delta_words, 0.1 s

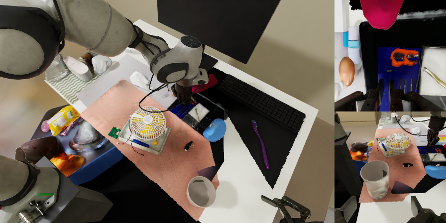R 238 540 5, -62 57 53, 65 0 76, 88. L 72 699 470, 0 100 -1, 74 0 -68, 14. Camera 715, 0 86 52, 100 0 0

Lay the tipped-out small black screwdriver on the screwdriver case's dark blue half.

R right 0 L right 1 up 31 near 25 ccw 1 open 1
